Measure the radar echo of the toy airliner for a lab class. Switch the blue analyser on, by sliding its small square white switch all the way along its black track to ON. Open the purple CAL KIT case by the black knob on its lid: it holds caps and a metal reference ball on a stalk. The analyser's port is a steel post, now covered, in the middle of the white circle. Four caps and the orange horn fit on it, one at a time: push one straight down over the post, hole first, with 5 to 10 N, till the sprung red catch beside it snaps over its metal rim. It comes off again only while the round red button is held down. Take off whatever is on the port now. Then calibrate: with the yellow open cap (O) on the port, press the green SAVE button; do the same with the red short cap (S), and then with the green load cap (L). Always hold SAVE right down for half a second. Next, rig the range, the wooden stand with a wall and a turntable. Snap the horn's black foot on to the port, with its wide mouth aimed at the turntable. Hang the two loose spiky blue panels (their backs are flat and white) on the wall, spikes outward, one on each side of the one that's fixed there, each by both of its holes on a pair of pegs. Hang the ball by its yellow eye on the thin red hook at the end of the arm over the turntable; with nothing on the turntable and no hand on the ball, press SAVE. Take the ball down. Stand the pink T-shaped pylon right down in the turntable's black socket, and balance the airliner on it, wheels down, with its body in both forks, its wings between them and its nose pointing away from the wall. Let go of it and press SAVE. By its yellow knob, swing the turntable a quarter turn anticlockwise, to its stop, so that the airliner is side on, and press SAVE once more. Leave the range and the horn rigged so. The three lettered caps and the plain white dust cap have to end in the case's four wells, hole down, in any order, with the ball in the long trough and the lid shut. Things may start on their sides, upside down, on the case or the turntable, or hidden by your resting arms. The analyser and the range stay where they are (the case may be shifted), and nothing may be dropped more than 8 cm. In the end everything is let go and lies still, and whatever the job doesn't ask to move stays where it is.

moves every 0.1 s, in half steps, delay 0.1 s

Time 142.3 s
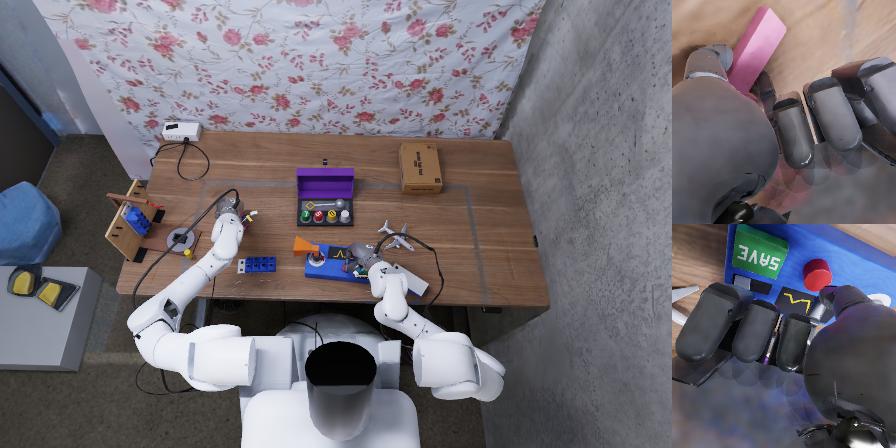C561 R518806385470595492473484405000e600767293 L418824430458590490469496595035e399746316

hold
hold
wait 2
L508484501
L516464503
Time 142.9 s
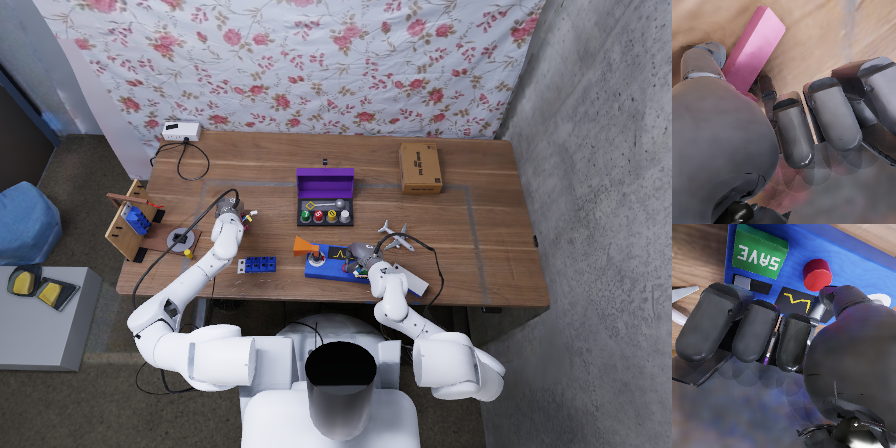C561 R518806385470595492473484405000e600767293 L418824430458590490469496595041e399746316

L519448510
L519444514
L517456483501508490506
L516466452500516480506
